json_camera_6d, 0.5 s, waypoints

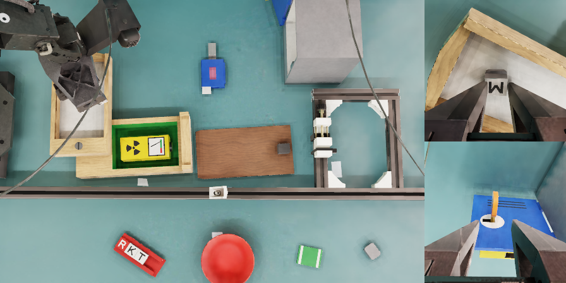R 143 -323 708, 1 17 99, 28 94 -16, 29. L -219 -105 782, 0 18 98, 48 86 -16, 18. Camera 804, -1 -18 -98
{"right": {"position": [0.143, -0.323, 0.708], "rotation": [0.959, -0.282, 0.042, 0.285, 0.945, -0.162], "gripper": 0.029}, "left": {"position": [-0.219, -0.105, 0.782], "rotation": [0.878, -0.471, 0.091, 0.479, 0.864, -0.156], "gripper": 0.018}}

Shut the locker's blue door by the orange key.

{"right": {"position": [0.138, -0.310, 0.753], "rotation": [0.967, -0.252, 0.035, 0.254, 0.953, -0.167], "gripper": 0.028}, "left": {"position": [-0.171, -0.057, 0.728], "rotation": [0.913, -0.402, 0.072, 0.408, 0.899, -0.160], "gripper": 0.000}}
